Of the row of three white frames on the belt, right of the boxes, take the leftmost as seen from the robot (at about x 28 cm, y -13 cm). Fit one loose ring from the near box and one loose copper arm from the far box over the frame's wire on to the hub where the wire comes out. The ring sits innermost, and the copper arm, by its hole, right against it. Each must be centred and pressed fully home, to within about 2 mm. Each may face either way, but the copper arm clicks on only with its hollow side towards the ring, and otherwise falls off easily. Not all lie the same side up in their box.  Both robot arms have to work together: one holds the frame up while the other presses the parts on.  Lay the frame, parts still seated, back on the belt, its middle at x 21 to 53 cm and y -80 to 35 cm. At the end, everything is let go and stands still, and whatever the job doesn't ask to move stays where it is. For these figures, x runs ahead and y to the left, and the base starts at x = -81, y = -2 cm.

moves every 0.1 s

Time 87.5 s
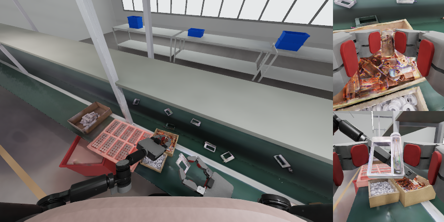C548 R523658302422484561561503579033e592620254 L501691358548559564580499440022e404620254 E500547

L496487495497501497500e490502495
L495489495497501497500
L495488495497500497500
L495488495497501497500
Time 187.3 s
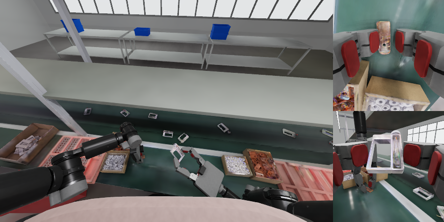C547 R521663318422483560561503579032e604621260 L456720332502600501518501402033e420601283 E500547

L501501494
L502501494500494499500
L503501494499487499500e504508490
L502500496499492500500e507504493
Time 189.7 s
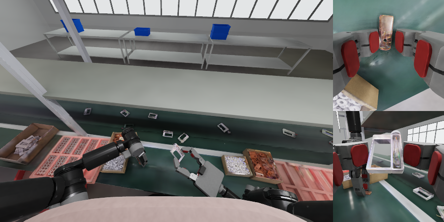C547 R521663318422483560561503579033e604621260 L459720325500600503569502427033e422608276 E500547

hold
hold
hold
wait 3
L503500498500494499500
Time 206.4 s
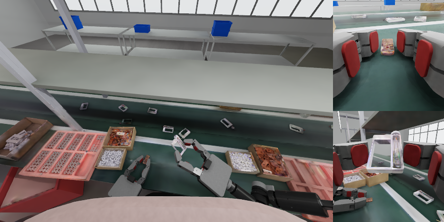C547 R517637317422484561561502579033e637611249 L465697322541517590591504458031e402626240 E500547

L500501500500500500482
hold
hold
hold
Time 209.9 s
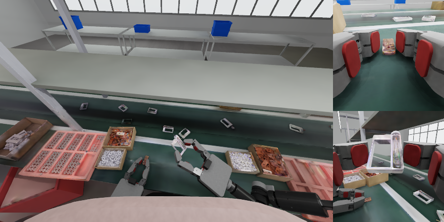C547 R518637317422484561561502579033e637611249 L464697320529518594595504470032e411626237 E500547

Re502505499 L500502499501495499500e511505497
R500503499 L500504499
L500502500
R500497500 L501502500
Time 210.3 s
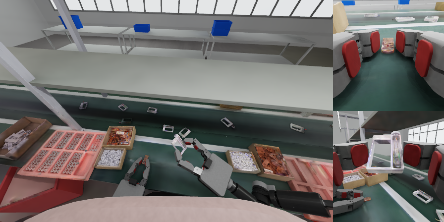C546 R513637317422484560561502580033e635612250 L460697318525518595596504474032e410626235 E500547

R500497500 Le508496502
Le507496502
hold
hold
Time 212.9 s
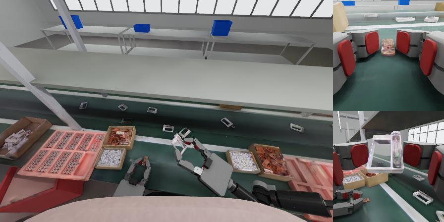C546 R513636317422483560560502580033e635611250 L460697318525517595596504474021e412626236 E500547

hold
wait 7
L500500500
L500499500
L501498500
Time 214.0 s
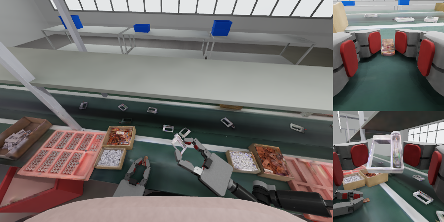C546 R513636317422483560560502580033e635611250 L460697318525517595596504474021e411627235 E500547

L500497500
L499496500
L499496501e483503488
L499498500e495501493
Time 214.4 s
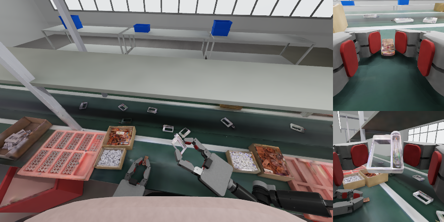C546 R513636317422483560560502580033e635611250 L460696318525518595596504474021e404628232 E500547

L498500500e503500498
Le505500500
Le505499500
Le505499500
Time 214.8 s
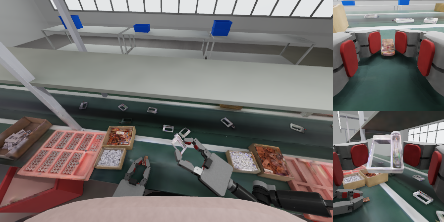C546 R513636317422483560560502580033e635611250 L460695318525518595597504474021e403628231 E500547

Le505499500
Le505499500
L500497500
L500493501
L499488500
L500482500
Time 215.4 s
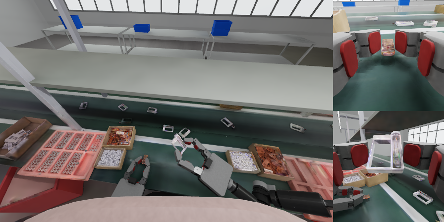C546 R513636317422483560560502580033e635611250 L460691319525517595597504474021e396628227 E500547

L501479500499501499500e473497474
L502477501499501497500e474496472
L502475504498501495500
L508474506496503494500
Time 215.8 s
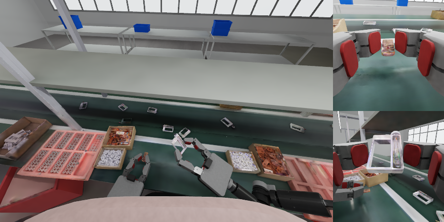C546 R513636317422484560560502580033e635611250 L462681320528519594596498472021e386626218 E500547

L510473506496504492500
L511474506496504491500e481493486
L511474507496504492500e485493484
L508473508496504492500
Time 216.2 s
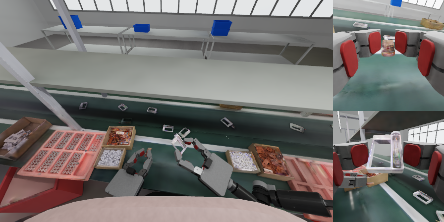C546 R513636317422484560560502580033e635611250 L467669323537521591593484466021e377623214 E500547

L511473507496504492500
L511473507496504492500e491496493
L511473507496504492500e493496492
L510473508496504492500
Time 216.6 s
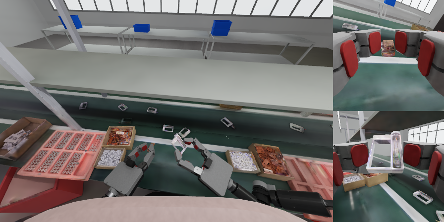C546 R513636317422484560560502580033e635611250 L472657326545522587588471462021e373622213 E500547

L511473508496504491500
L512473507496504492500
L513474507496504492500e505500493
L514474507496504491500e509502492
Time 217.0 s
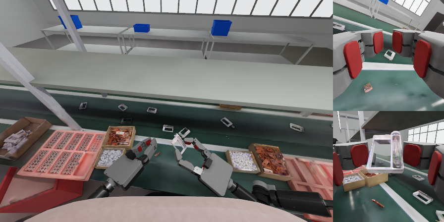C546 R513636317422484560560502580033e635611250 L478646329553521582581458458020e372621213 E500547

L514475507496504492500
L517476506495504492500
L518477506495503492500
L520475505496504491500
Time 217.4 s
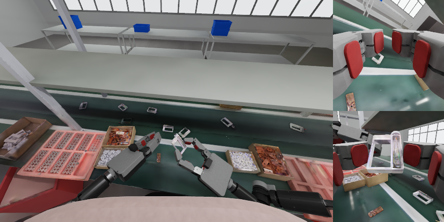C546 R513636317422484560560502580033e635611250 L485636332560520577573446457021e375623216 E500547

L520475505496504491500
L519475507496504492500
L520475506497505493500
L519475506497505493500e505503524
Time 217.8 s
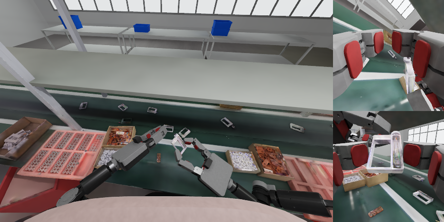C546 R513636317422484560560502580033e635611250 L493625335567517572563436456021e375624228 E500547

L518480504497504493500e508503516
L516484503497503493500
L511492501498502496500
L506499499
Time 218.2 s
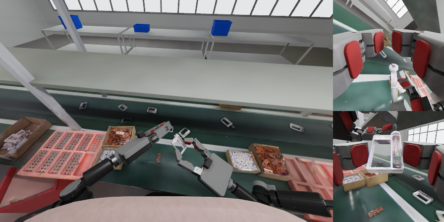C546 R513636317422484560560502580033e635611250 L498619336571514569557430456021e377625233 E500547

L505501498
L504501499499500499500
L504501499e507503493
L503501499e506502492
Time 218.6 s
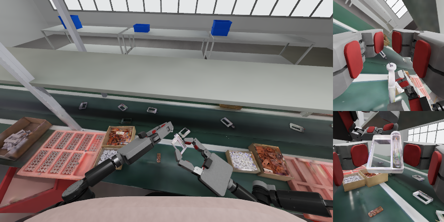C546 R513636317422484560560502580033e635611250 L500620335571514569556430456021e379626232 E500547

L502502499499501499500
L502502498
L502502499
L503502499e506502493
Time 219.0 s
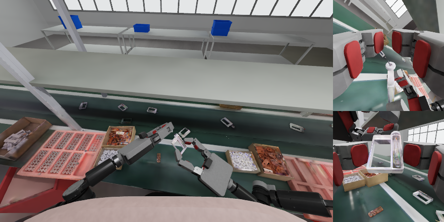C546 R513636317422484560560502580033e635611250 L501620335572514568555429456021e380626231 E500547

L502502499e506502492
L502502499499500499500
L502502499
L502501499
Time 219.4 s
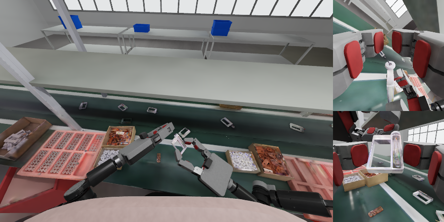C546 R513636317422484560560502580033e635611250 L501620335572513568555428457021e382626230 E500547

L502501498
L502502498500501499500
L502502499
L502503500
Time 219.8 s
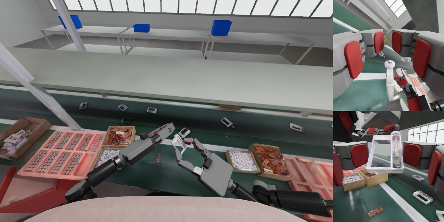C546 R513636317422484560560502580033e635611250 L502621334572513568554428456021e382626229 E500547

L502502499
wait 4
B497497495
B495495489
B492492484
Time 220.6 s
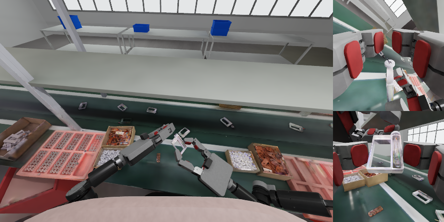C546 R514636316422484560561502579033e636611249 L503621334573513568554428456021e383627229 E500547

B490490482
B489489480
B489489480
B489489479
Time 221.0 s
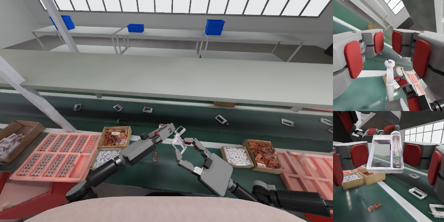C546 R519633317423484561562502579033e640608248 L509618335574513567553428455021e387623232 E500547

B489489479
B489489479
B489489479
B489489480
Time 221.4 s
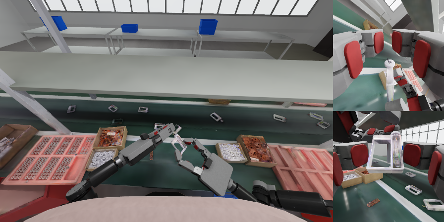C547 R521637316421484560560502580033e643612250 L510622334572513568554428456021e391627228 E500547

B489489480
B489489479
B489489479
B489489479
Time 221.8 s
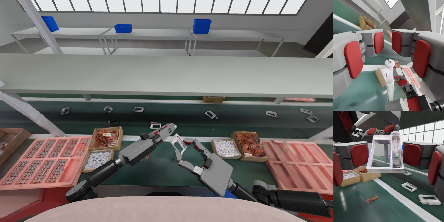C547 R519636317422484561561502579033e641611250 L509621335573513567553428456021e388627231 E500547

B489489479
B489488479
B489488479
B489488479
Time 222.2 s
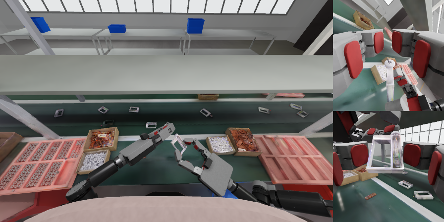C547 R518636317423484561562502579033e639611249 L508621335573513567553428455021e386626231 E500547

B489489479
B489489479
B490489480
B490489480
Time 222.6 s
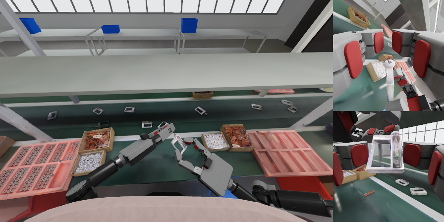C546 R519635319423484561562502579033e640609251 L508619337573513567553428455021e387625233 E500547

B490489480
B489489479
B489489479
B489489479
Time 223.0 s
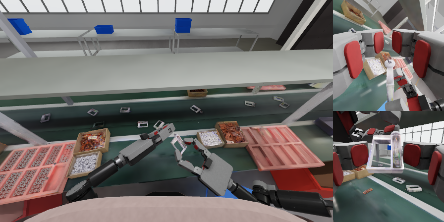C547 R520637316422484560561502579033e641612249 L509621334573513567554428456021e389627229 E500547

B489488479
B489488479
B489488479
B492491485
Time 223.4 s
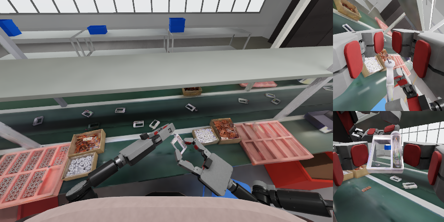C547 R519636316422484560561502579033e641611250 L508620334573513568554428456021e388626228 E500547

B495494491
hold
hold
hold
